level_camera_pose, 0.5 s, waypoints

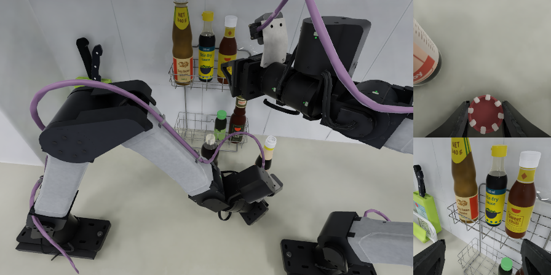R 74 179 411, -50 12 86, 86 -1 51, 63. L 168 534 295, 61 72 34, 48 0 -88, 27. Camera 548, 2 69 73, 100 -4 0
R518545353450512586586499551063 L542634324561572534548500412027

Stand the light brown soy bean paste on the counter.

R519545353450512586586499551064 L542632323560572534548501412054
